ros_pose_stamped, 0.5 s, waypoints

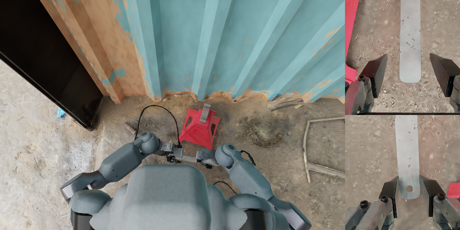R 247 -165 75, 4 24 -97, 99 -17 0, 27. L 268 -51 80, -8 -54 -84, -99 14 0, 54. Camera 46 -10 1537, 30 1 -95, 1 -100 0
right_pose: {position: {x: 0.2471, y: -0.1646, z: 0.0750}, orientation: {x: -0.758, y: -0.641, z: -0.094, w: 0.080}}
right_gripper: {position: 0.0267}
left_pose: {position: {x: 0.2684, y: -0.0505, z: 0.0805}, orientation: {x: 0.630, y: -0.723, z: 0.185, w: 0.214}}
left_gripper: {position: 0.0538}

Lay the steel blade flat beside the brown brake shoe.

right_pose: {position: {x: 0.2530, y: -0.2175, z: 0.0736}, orientation: {x: -0.763, y: -0.635, z: -0.094, w: 0.079}}
right_gripper: {position: 0.0000}
left_pose: {position: {x: 0.2699, y: -0.0399, z: 0.1098}, orientation: {x: 0.630, y: -0.723, z: 0.185, w: 0.213}}
left_gripper: {position: 0.0561}
